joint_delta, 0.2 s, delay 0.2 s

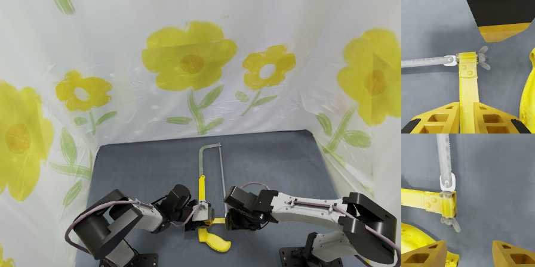R joints 60 83 41 -35 -8 61, 112 -67 46, -2 27 -96, 0 -96 -27, 37. L joints -45 93 18 31 38 32, 142 24 30, -4 -83 -56, -100 6 -2, 10. Camera -107 47 950, 57 0 -82, -4 -100 -2

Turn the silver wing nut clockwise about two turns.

R501490507500494503500 L504519486480465510500
